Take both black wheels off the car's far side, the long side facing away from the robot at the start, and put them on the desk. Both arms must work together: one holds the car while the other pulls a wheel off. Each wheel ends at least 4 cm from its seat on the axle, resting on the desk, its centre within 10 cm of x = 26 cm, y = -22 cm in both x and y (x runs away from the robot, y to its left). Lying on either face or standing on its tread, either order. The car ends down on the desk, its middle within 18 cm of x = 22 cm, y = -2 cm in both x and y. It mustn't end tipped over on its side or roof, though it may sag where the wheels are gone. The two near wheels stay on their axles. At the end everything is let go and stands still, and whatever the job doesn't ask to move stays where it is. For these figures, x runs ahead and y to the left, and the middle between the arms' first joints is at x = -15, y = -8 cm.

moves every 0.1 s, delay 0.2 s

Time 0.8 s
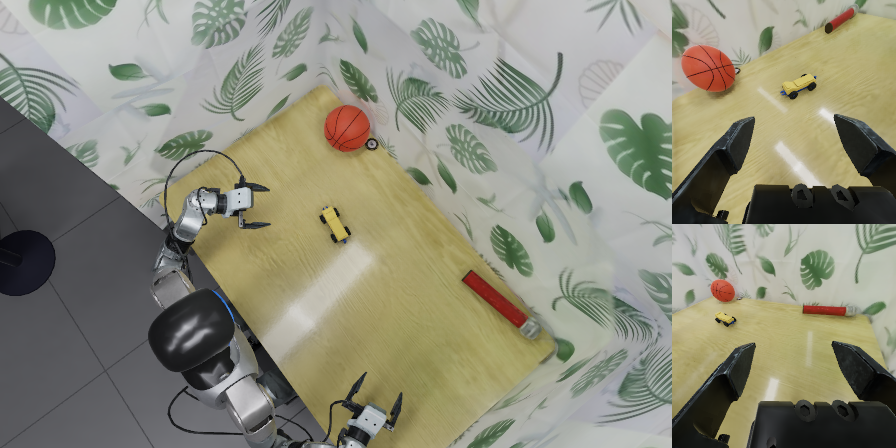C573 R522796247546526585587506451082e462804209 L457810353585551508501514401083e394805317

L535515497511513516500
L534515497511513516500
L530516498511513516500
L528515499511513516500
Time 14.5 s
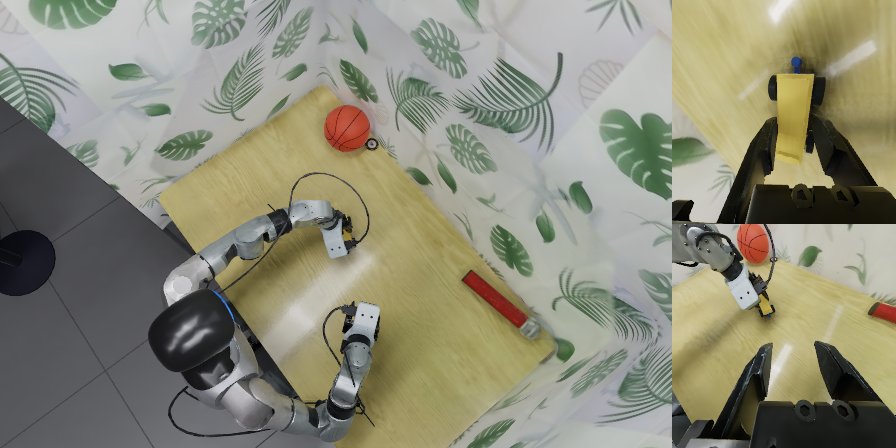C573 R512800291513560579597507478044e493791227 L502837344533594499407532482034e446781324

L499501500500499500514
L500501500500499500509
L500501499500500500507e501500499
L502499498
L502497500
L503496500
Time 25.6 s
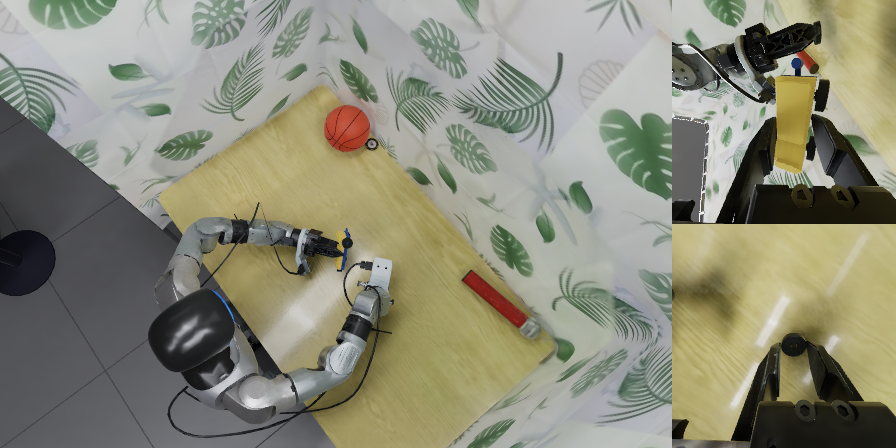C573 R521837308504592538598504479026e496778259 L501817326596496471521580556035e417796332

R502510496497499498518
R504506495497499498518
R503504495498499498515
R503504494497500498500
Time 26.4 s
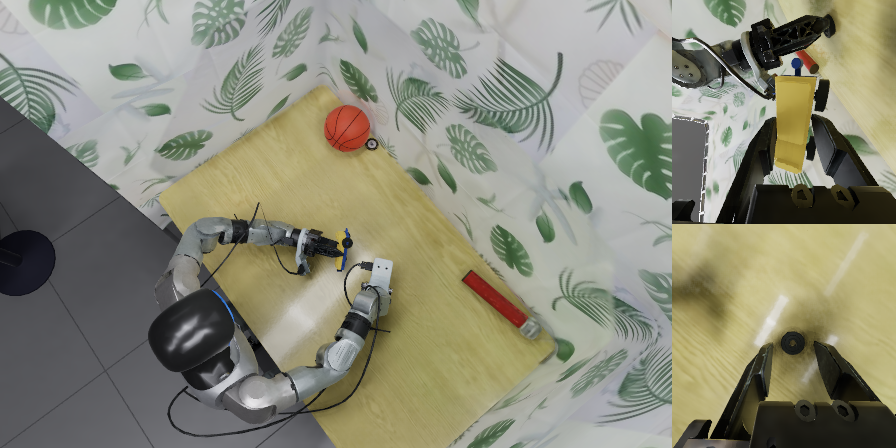C573 R522840308506593537598503478042e495779260 L501817326596496471521580556035e417796332

hold
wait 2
R498487496501499500500
R497475492
R485459502507497504500
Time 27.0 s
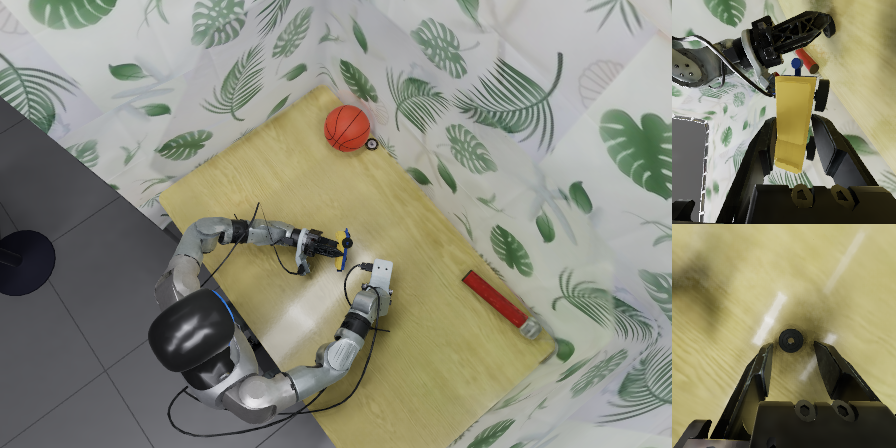C573 R523840307507593536598500479042e496778258 L501817326596496471521580556034e417796332

R470451516513494508500
R464446528516492510500
R464445534517492509500
R464448539516493509500
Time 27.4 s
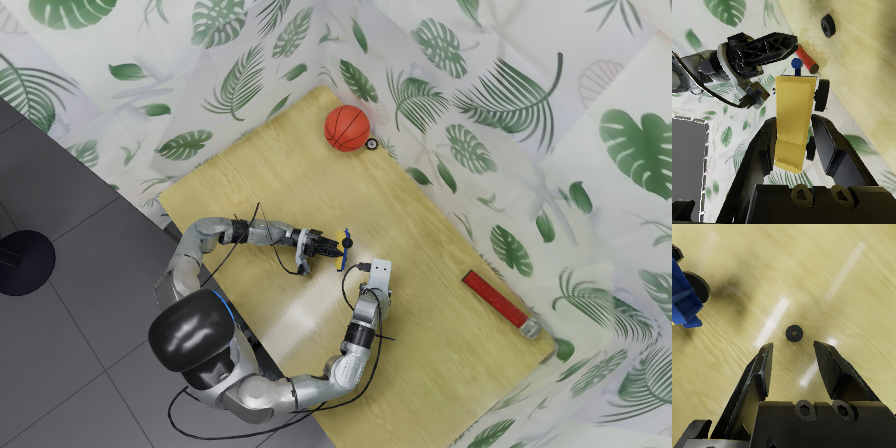C573 R518825309502589545599506484042e500775253 L501817326596496471521580556034e417796332

R464450541515494508500
R469458537512495507500
R475466530510496506500
R487480516506498505500
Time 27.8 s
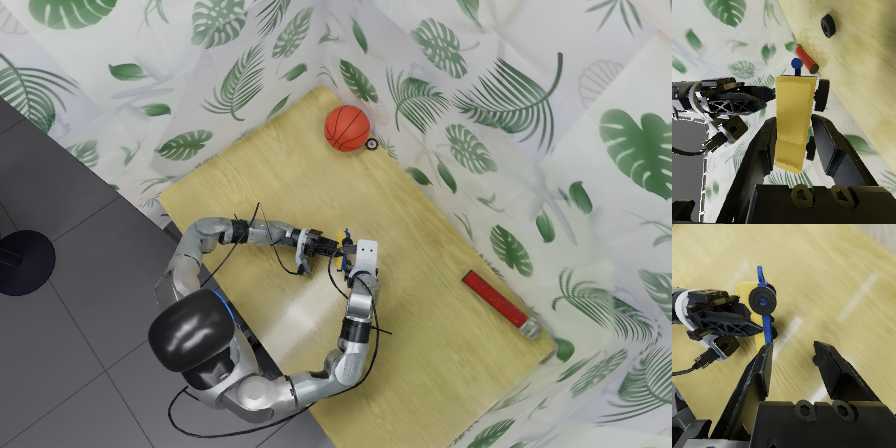C573 R506809322491581558599515495042e499771256 L501817326596496471521580556034e417796332

R493489508504499504500
R497494503502500503500
R498494503
R497494503
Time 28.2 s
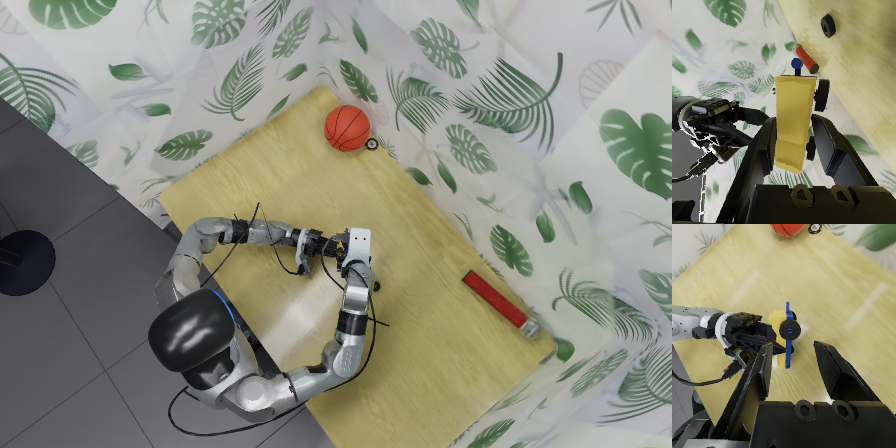C573 R504806326488578561598518496042e498769259 L501817326596496471521580556034e417796332

R497495503
R497496502
R499498501
hold
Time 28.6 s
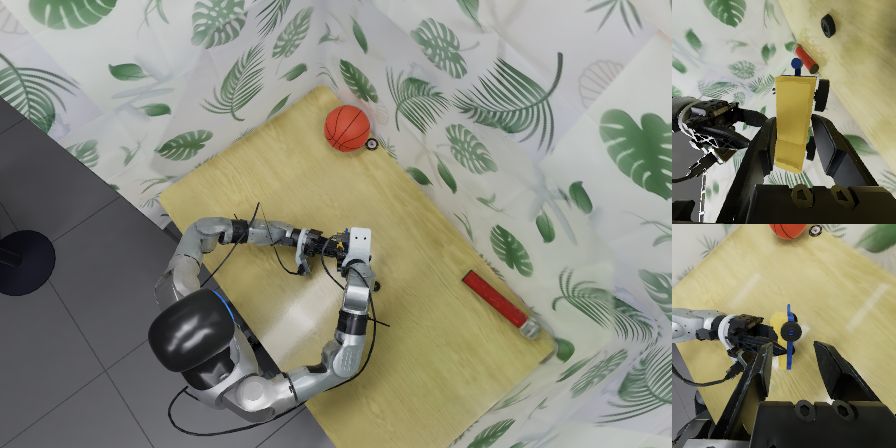C573 R503804326487578562598519497042e498769259 L501817326596496471521580556034e417796332

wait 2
R499507506500501499500
R498514511
R499513509
R504513504498502498500
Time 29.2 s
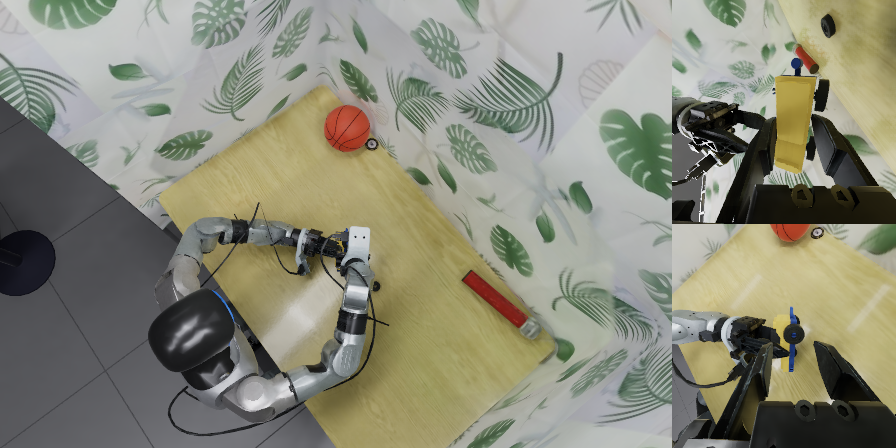C573 R501805329485576563598521498042e498769260 L501817326596496471521580556034e417796332

R504513503498501498500
R502512503
R503509502
R503506500499501499460
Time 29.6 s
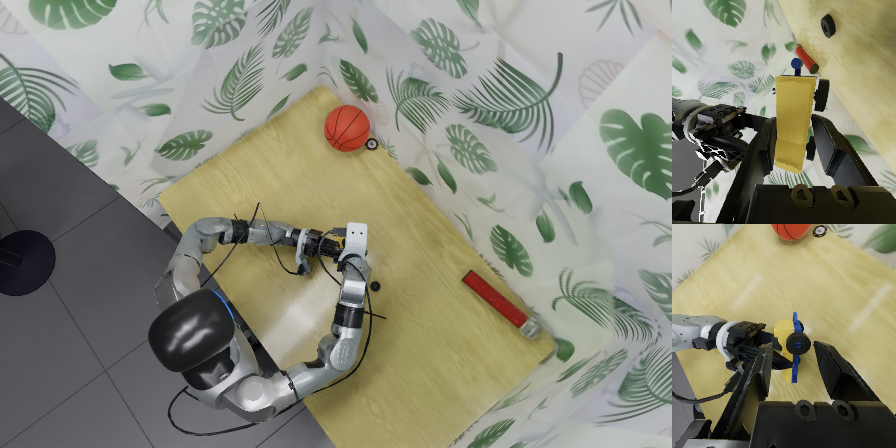C573 R501808331487577562598520497042e496771262 L501817326596496471521580556034e417796332

R503505499499501499460
R500503498499500500471
R499503498499500500475
R499503498499500500475
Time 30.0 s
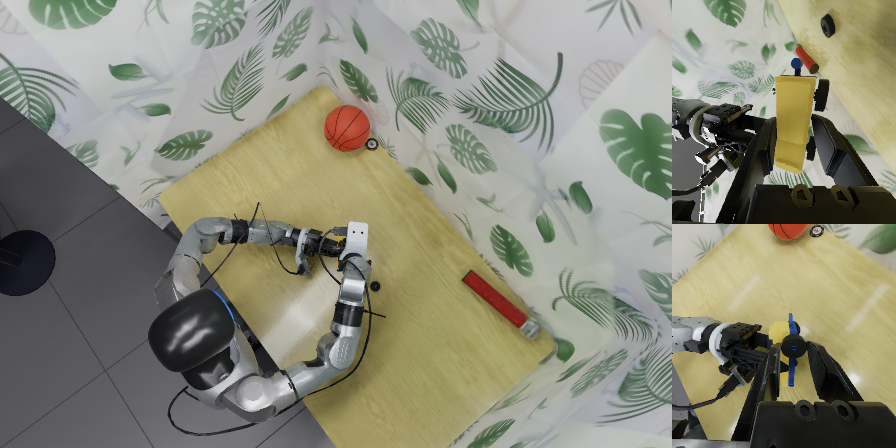C573 R502809331488577563598518496026e496771263 L501817326596496471521580556035e417796332

R499503498499500500476
R500500498
R500497497
R501493494
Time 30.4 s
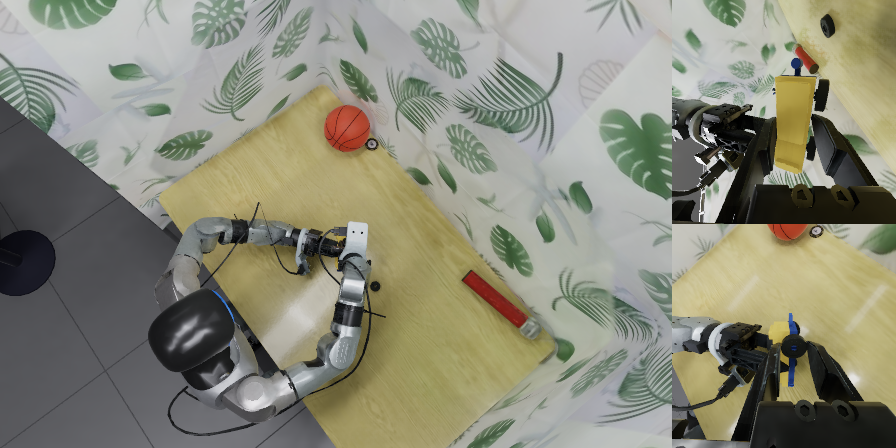C573 R502809331489577563598518496026e496771263 L501817326596496471521580556035e417796332

R501490492
R502488491 L500500502
R502486491 L499500503
R501489495
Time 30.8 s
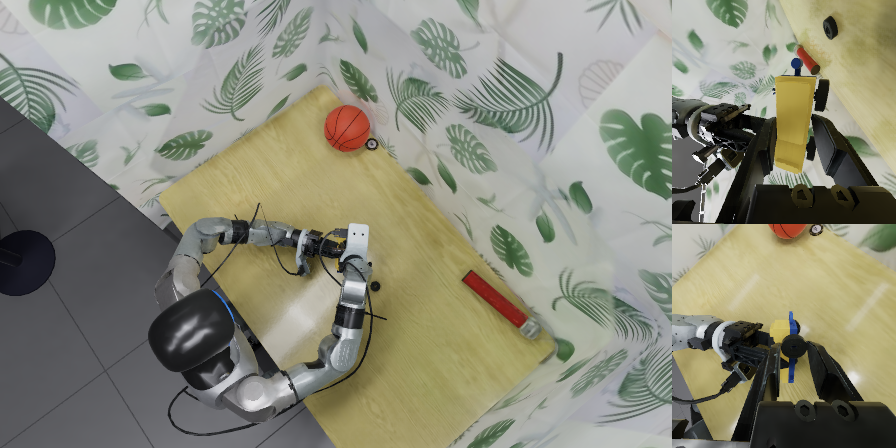C573 R503807329488578562598519495026e497770261 L502817325596496471521580556035e417796332

R500493498
R500496501
R501496501
R502497500
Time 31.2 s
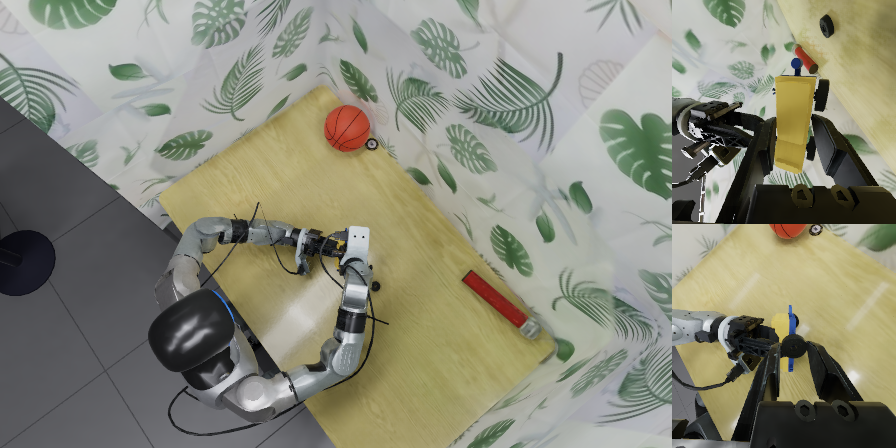C573 R502805327488578561598519496026e498770260 L501817326596496471520580557035e417795332

R502497500
R501497501
R501498501
hold
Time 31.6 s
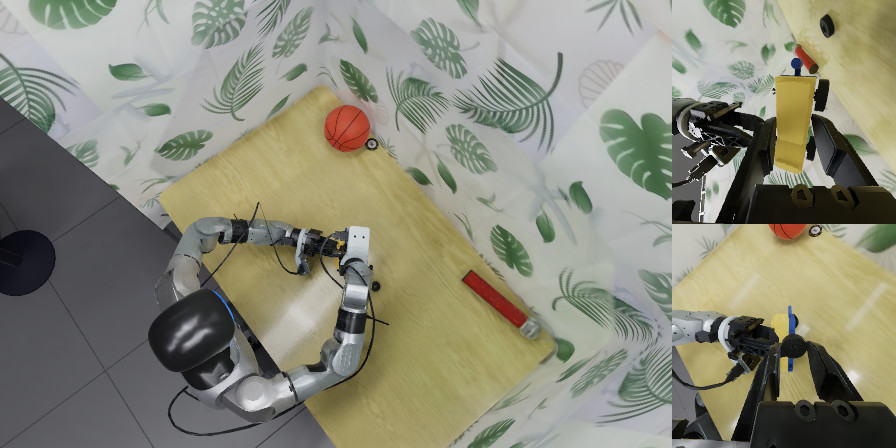C573 R503805327488578562598519496026e498769260 L501817326596496471521580557035e417795332

hold
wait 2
R506506490498501499490
R510511480496502498490
R514517470494502497490 L499502500499499503490
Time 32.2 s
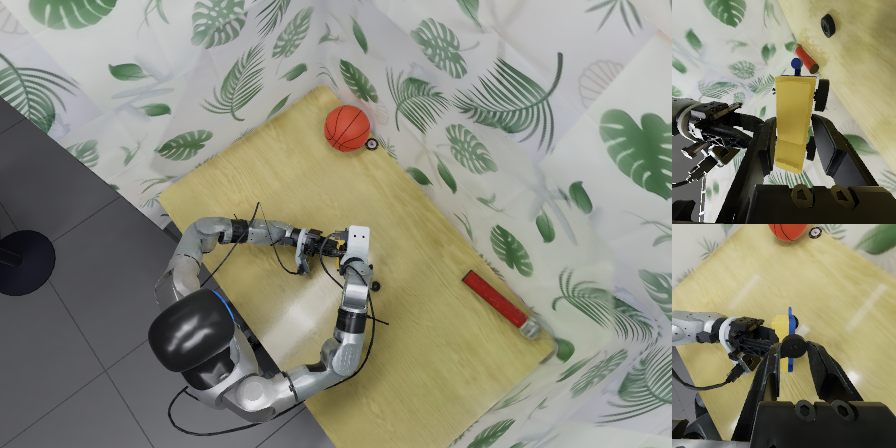C573 R503805327489578562598518495026e499770258 L501817326596496471521580556035e417795332

R512519467492502498490 L498503500498497506490
R513518468493502497490 L498504500498496508490
R512522468492502498490 L497506499497496510490
R513524468492502497490 L496507499496495512490
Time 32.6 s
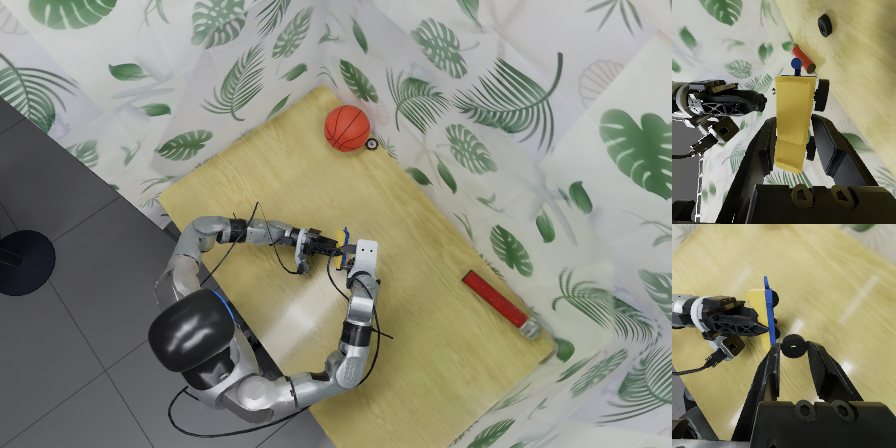C573 R509810316494582557598514490026e501771252 L501818326597500474515581556035e415794332

R513525469492502497490 L496507500495495513490
R514528473493502496490 L496507499495494513490
R515532476493503496490 L496507499495494514490
R515533479492503496490 L495507500495494513490
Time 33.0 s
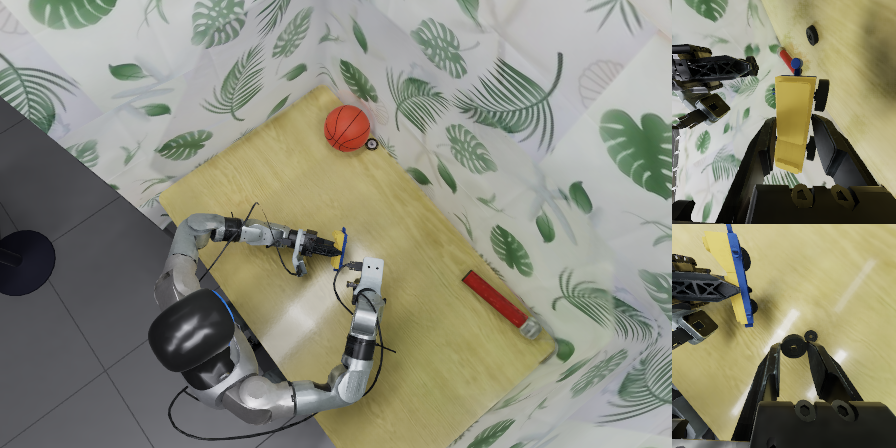C573 R514818305498587549598511486026e502774246 L499820327597513480499585553035e412793334

R515536481492503496490 L495507500495494514490
R516539482492504496490 L495508500495494515490
R513536485493503497490 L495507500496494514490
R511529489494502497490 L495507499495494515490
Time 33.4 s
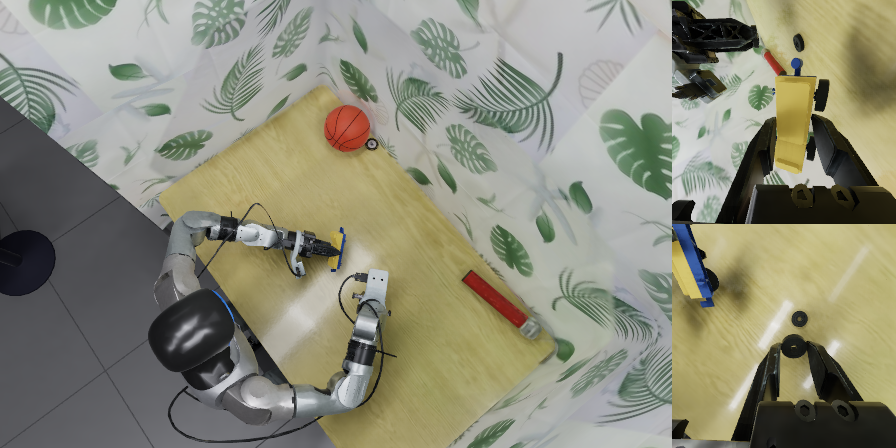C573 R518827300502590543598506482026e501776244 L498822327595527486483586548035e411791335

R509525490495502497490 L495506500495492517490
R505520492496501498490 L494507501494491519490
R503516494 L493507502494491519490
R502511496 L493508503494491519490
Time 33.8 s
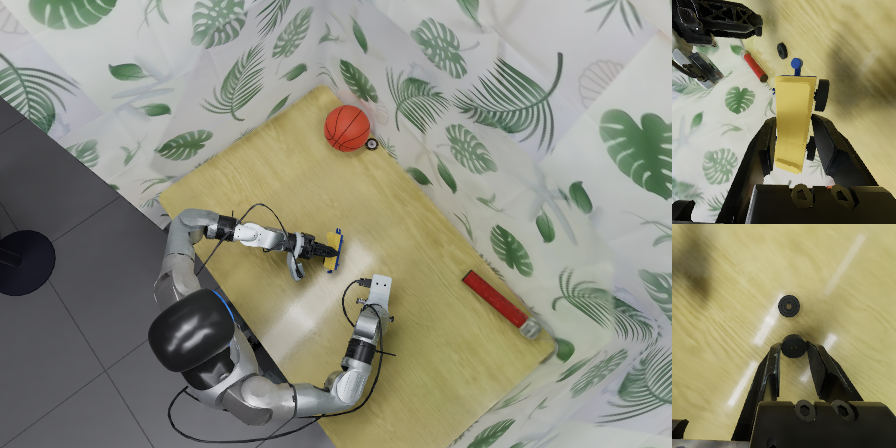C573 R521837297506592538598502479026e500780245 L495825327588547492459582540035e410789336

R501510496 L492508503494490519490
R500508496 L492509502494490520490
R499506496 L492508501494491520490
R499505496499500500530 L493508501494491520490
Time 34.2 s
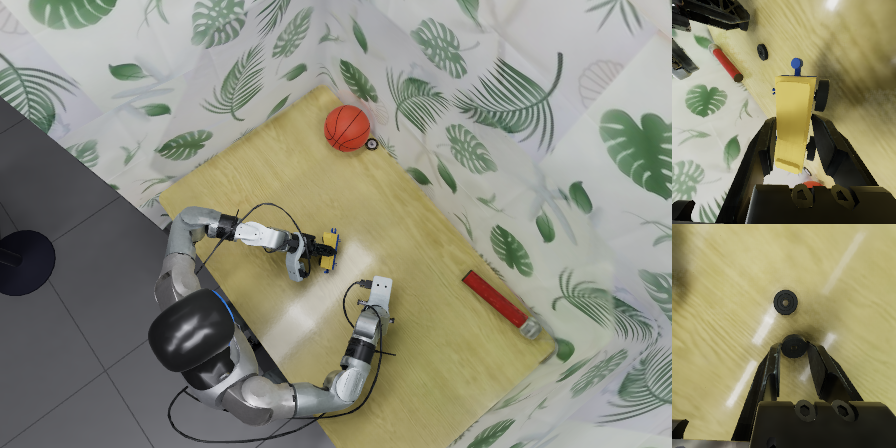C573 R522839297506592537598502479026e500781245 L492828328575566498437572528035e412788336

R499505496499500500530 L492509502494490520490
R500504497499500500524 L492510503494490520490
R500503497499500500506 L491510504494489520490
R500494494 L491510504494490521490
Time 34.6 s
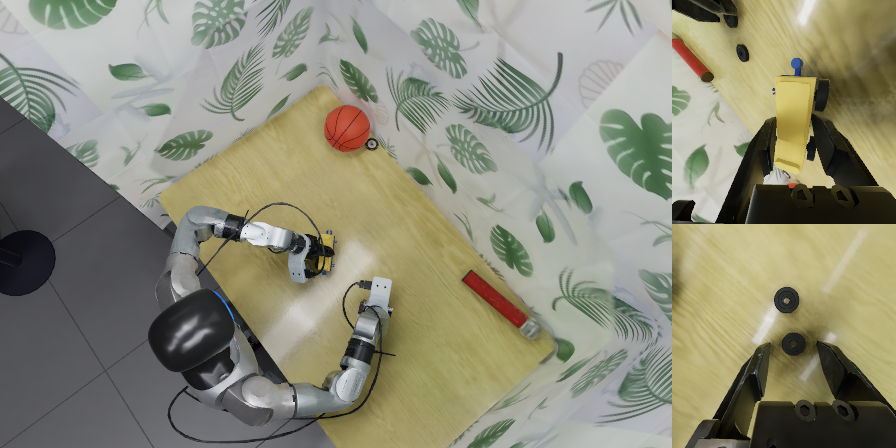C573 R521840297506593537598502479054e500781245 L490831328558582499419557516035e417787336

R499485491 L490511504494490521490
R497473485503502499500 L490511504494490521490e518502495
R494468483507502499500 L490511503495491519490e517503494
R494471488508502500500 L493506504497493514490
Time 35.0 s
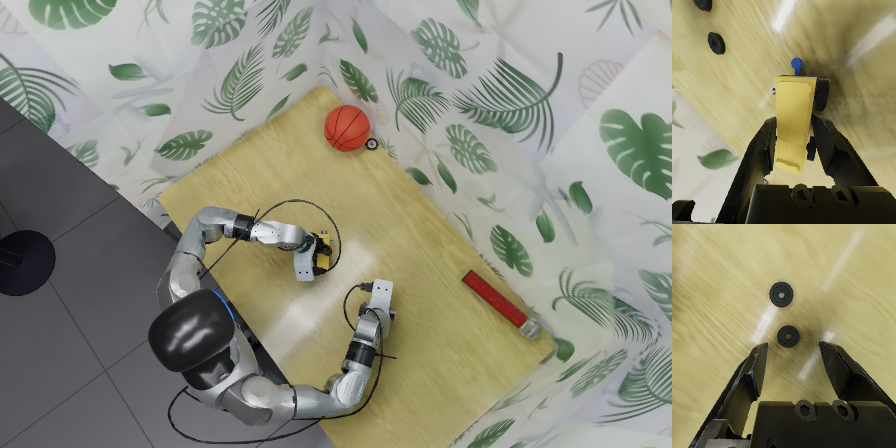C573 R523836293508593536598500478054e500779241 L487834328536593498407537502035e423787335

R494475491510502499500 L495503506498494510490
R495479492511502499500 L497504504498495508490
R498480490511503498500 L498504502498496508490
R498482498510501499500 L498503502499497506490
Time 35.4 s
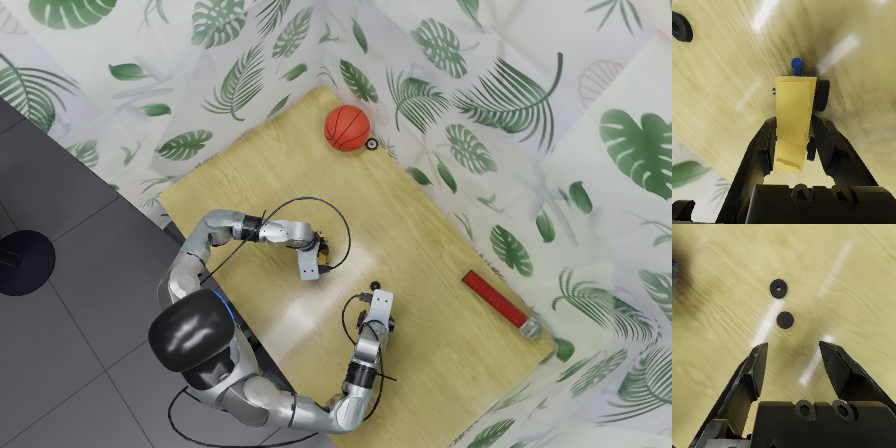C573 R522828286512589543597500474054e500778231 L485836329523597495403523494035e427787334

R498485498508501499500 L497503502500498505490
R499487497507502499500 L498503502500499504490
R499489497506502500500 L499502501500499503490
R499490498506502500500 L499502501500499503490
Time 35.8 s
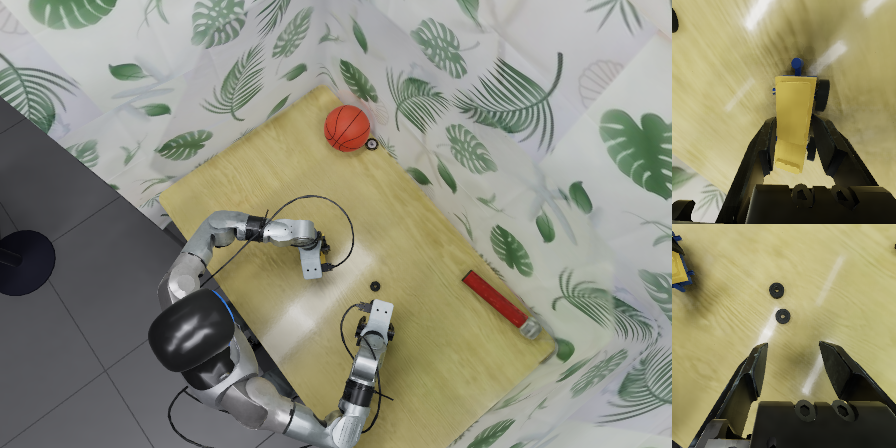C573 R521824284514585551596500473054e499777223 L484837329518598494402517491035e429787333

R500493499504501500500 L499504501e504494501
R500495500 L499507501e505494501
R500497501e499504500 L499509501500500503490
R500498501e499505500 L498508501
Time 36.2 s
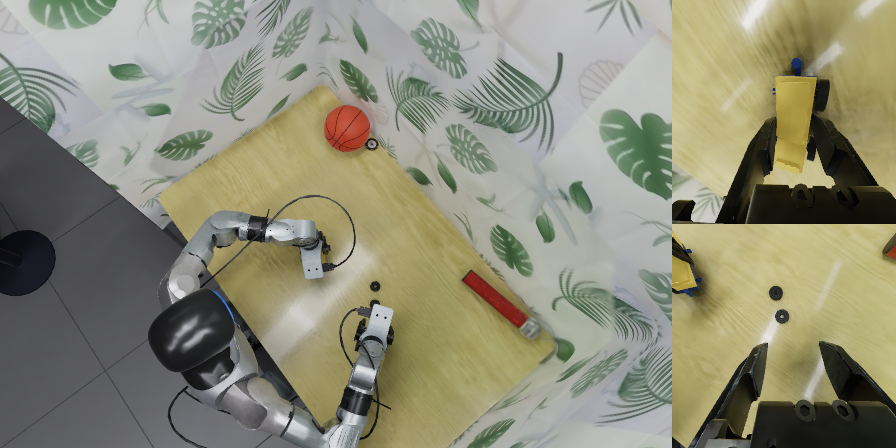C573 R521822283515583554596501471054e498776221 L484838329516598494402516490035e430787333

L500503502501500502523
R501499499 L500501501501501500523
L500500501501501500520
hold
